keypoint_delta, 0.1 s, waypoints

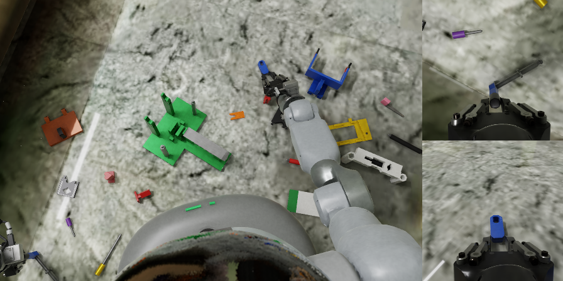R 195 1252 556, -25 63 74, 95 -1 32, 24. L -558 1177 -66, -9 100 -1, 26 2 -97, 19. Camera 1261, 0 97 24, 100 0 0

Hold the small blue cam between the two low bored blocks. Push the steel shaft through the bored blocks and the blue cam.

R499459501520498510476498494 L501462500497500519507500481
